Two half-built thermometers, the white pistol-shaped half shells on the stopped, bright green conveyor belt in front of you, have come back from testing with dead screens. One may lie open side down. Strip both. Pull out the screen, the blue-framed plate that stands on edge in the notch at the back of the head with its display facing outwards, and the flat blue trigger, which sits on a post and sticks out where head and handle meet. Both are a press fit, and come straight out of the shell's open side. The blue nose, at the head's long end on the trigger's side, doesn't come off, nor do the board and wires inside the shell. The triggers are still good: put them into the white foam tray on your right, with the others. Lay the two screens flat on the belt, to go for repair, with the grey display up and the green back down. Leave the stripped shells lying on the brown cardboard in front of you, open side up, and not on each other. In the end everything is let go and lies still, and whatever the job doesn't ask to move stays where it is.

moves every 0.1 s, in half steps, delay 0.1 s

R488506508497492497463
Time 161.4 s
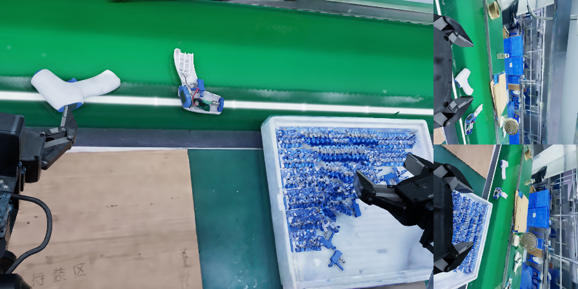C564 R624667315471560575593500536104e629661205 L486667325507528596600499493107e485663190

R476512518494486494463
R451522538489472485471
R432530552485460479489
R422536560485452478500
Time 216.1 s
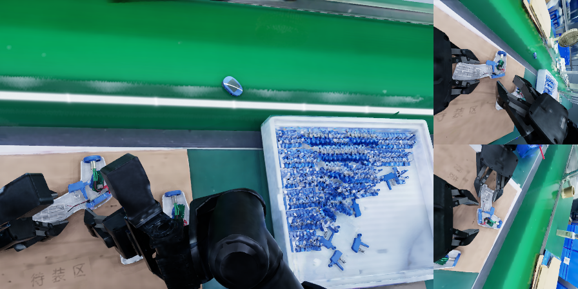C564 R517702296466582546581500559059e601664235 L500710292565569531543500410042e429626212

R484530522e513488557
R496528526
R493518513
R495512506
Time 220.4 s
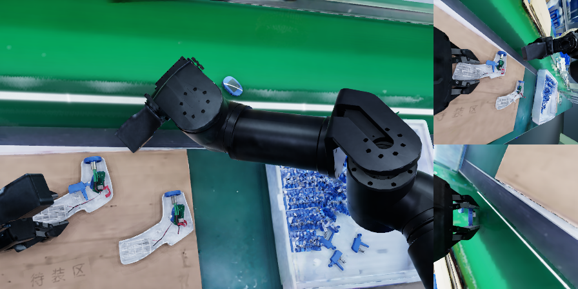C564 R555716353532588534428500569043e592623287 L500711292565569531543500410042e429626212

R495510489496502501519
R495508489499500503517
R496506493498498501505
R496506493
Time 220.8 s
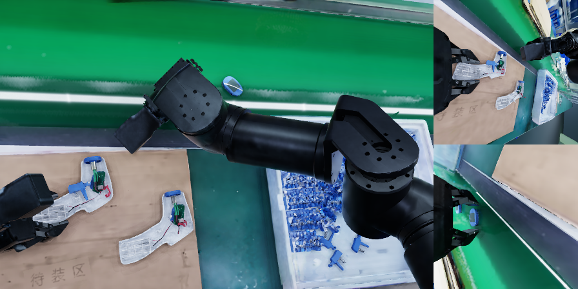C564 R554717352532589533428500569060e592624286 L500711292565569531543500410042e429626212

R498504494
R496504493
R496502495
hold
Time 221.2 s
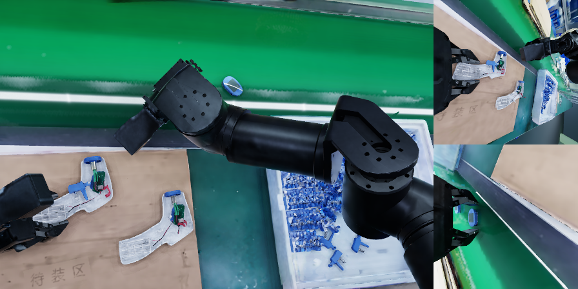C564 R554717352532589533428500569060e593624286 L500711292565569531543500410042e429626212

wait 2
R497486499
R497474497
R489450493497502505500
R480436483492502509500
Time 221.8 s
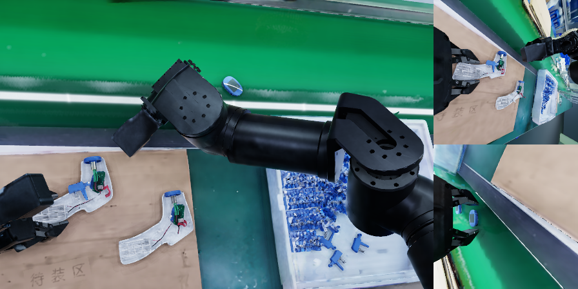C564 R553713349531590531428501570060e595622288 L500711292565569531543500410042e429626212

R458436465483500520490e545480516
R442446449475500527490e543492510
R433462433468502533493
R429470426466500533500
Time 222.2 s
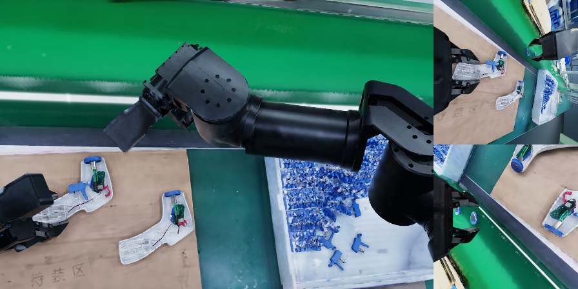C564 R541703338515598514428501570051e602619290 L500711292565569531543500410042e429626212

R429474426464500534500
R428476424464502534500
R426480424464502534500
R426482422465500536500
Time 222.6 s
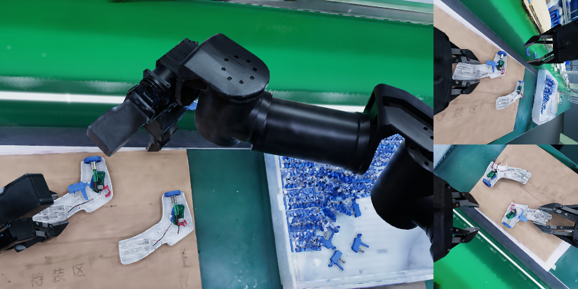C564 R526697321491599488428502569051e604622289 L500711292565569531543500410042e429626212

R426488422465502536500
R425490420463502535500e490548474
R435502430467502529500
R444512440472502525500
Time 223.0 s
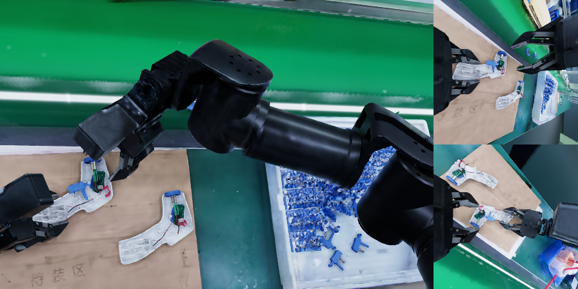C564 R511695306468588464428502569051e603629285 L500711292565569531543500410042e429626212

R468516464484500515500
R485516484492500507500
R492510496
R498504501
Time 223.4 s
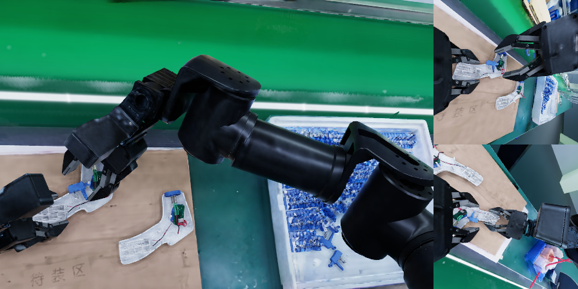C564 R506698300462582457427502569051e600633282 L500711292565569531543500410042e429626212

hold
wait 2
R498508501
R497518497
R495534489500502500500
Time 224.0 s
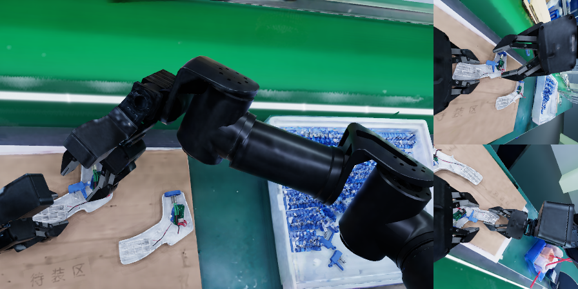C564 R506699300461582457428502569051e599634282 L500711292565569531543500410042e429626212

R494544487501502497500
R496542489
R496534493
R499524498
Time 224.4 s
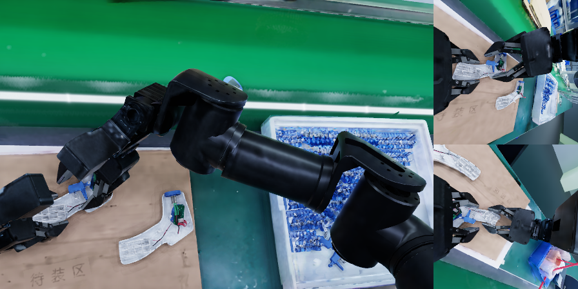C564 R505707299462582458428502570051e597636280 L500711292565569531543500410042e429626212

R501516497
R500506500500500500460
R500502500500500500460
R500502500500500500461
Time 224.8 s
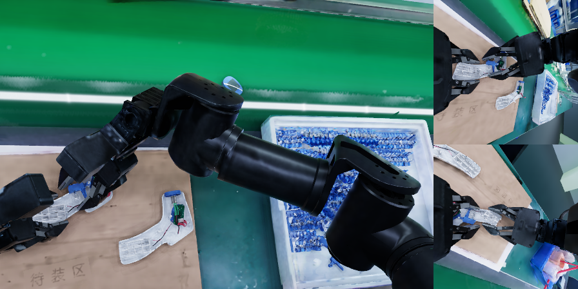C564 R505708298462582458428502570038e596636279 L500711292565569531543500410042e429626212

R500502500500500500463
R500502500500500500463
R500502500500502500463
hold
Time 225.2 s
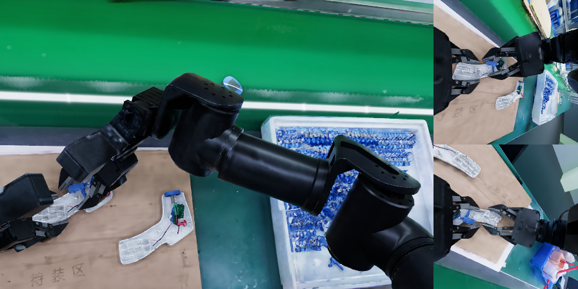C564 R505708298462582458428502570038e596636279 L500711292565569531543500410042e429626212

hold
hold
hold
R500496500
R500492500
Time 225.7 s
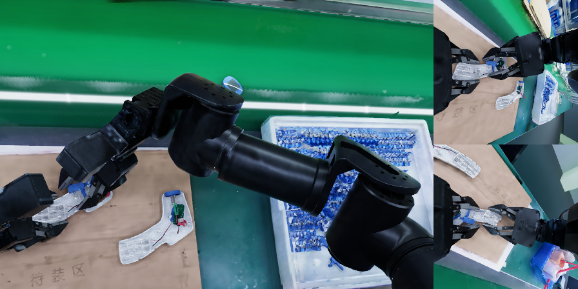C564 R505708298461582458429502570038e596636279 L500711292565569531543500410042e429626212

R500480500
R503468501
R522458504 L502500499
R544454505502502499490 L502502499
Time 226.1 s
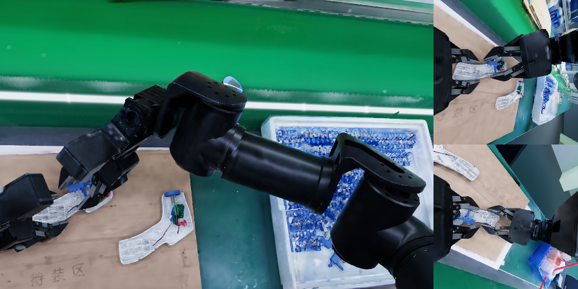C564 R506703297461582457428503570038e602636280 L500711292565569531543500410042e429626212

R583464510504506499490
R607470509504506499490
R626480509503508497490 L500502500500500500521
R630484506501508497490 L500502500500500500521
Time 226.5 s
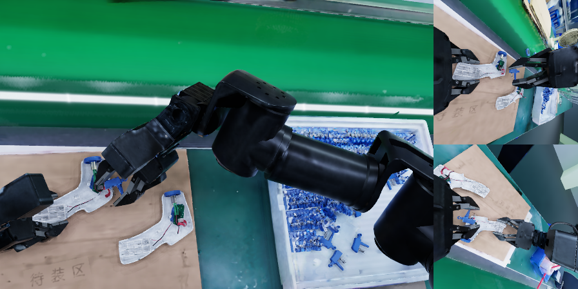C564 R525696299460583461432502573038e621634280 L500711292565569531543500410043e429626212

R631484506501508497490 L502500499500502500519
R631486506501508497490 L510496499499502498506
R631486504501508497490 L503482497
R631488506501508497490 L496470495
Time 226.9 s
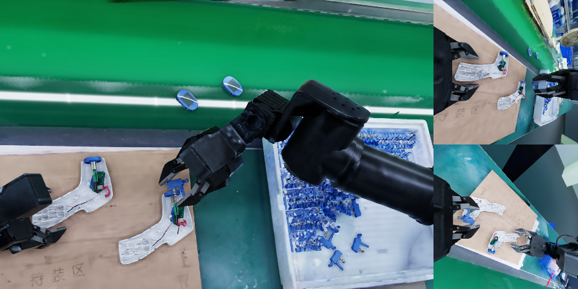C564 R550693300459584464436502576038e643630274 L500710291565570530543499410061e428624211

R631488506503508497490e593476442 L479450494
R633490505503510495490e587474436 L474436489
R630492502501510497490 L474444491
R632492501501508497490 L483460493
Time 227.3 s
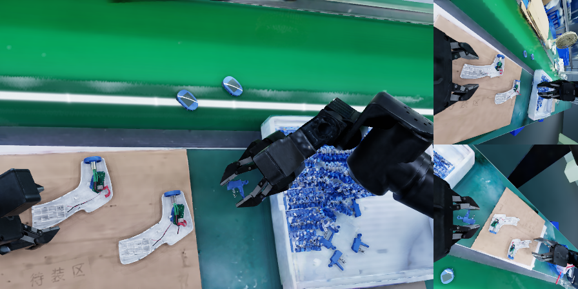C564 R576691301458585467440501580038e661623263 L495700290565570530543499410061e424616210

R633492505501510496490 L494480495
R633494505501510496490 L499494498
R634494507503510495490
R636494506503510495490
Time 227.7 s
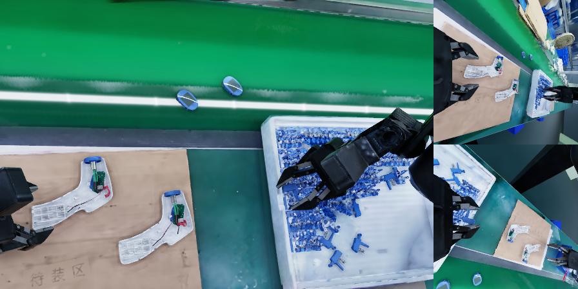C564 R602689301458586471444501583038e672613253 L494698289565570530543499410061e423612210

R635494504501510497490
R635496504501510496490
R636498506503512495490
R633496505503510495490
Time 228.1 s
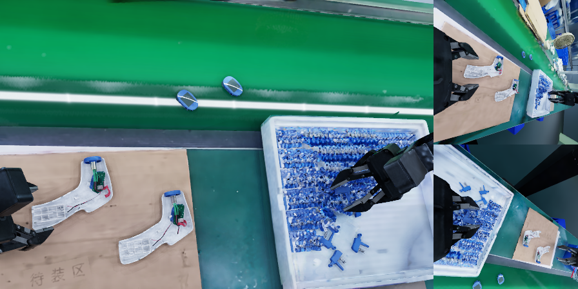C564 R627688302457587475448500586038e678605246 L494698289565570530543499410061e423612210

R635498504501510496490
R633500505501510496490
R627506505501510496490
R620512503501510497490
